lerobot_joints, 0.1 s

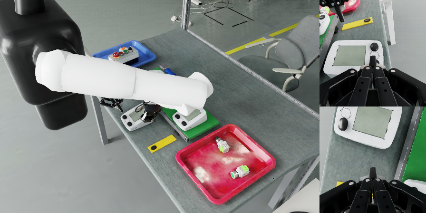R joints -74 -32 119 -108 48 -9 41, 302 -115 80, 12 22 -97, 94 28 17, 0. L joints -27 35 -85 -99 -79 -10 0, 220 26 59, 14 -87 -48, -96 -1 -26, 0. Camera -60 -775 870, 37 62 -69, 86 -52 0
{"right_j1.pos": -73.9, "right_j2.pos": -32.1, "right_j3.pos": 118.5, "right_j4.pos": -108.3, "right_j5.pos": 47.5, "right_j6.pos": -8.8, "right_j7.pos": 40.8, "right_grip.pos": 0, "left_j1.pos": -27.4, "left_j2.pos": 35.2, "left_j3.pos": -84.8, "left_j4.pos": -99.4, "left_j5.pos": -79.0, "left_j6.pos": -10.3, "left_j7.pos": 0.2, "left_grip.pos": 0}

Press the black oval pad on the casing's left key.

{"right_j1.pos": -74.5, "right_j2.pos": -33.0, "right_j3.pos": 118.9, "right_j4.pos": -107.8, "right_j5.pos": 48.0, "right_j6.pos": -10.2, "right_j7.pos": 39.5, "right_grip.pos": 0, "left_j1.pos": -27.5, "left_j2.pos": 33.9, "left_j3.pos": -84.9, "left_j4.pos": -97.5, "left_j5.pos": -78.5, "left_j6.pos": -11.3, "left_j7.pos": 2.5, "left_grip.pos": 0}
